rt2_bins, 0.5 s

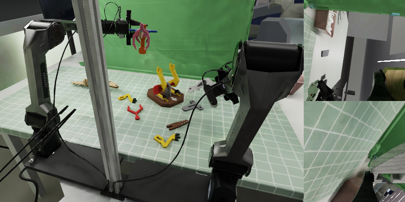R 365 -283 150, 82 5 -57, 45 56 70, 56. L 468 92 339, 49 -87 -8, 12 -3 99, 24. Camera -390 -207 531, 81 25 -54, 29 -96 0

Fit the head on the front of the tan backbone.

0 143 167 161 158 102 151 219 128 128 128 128 128 128 255
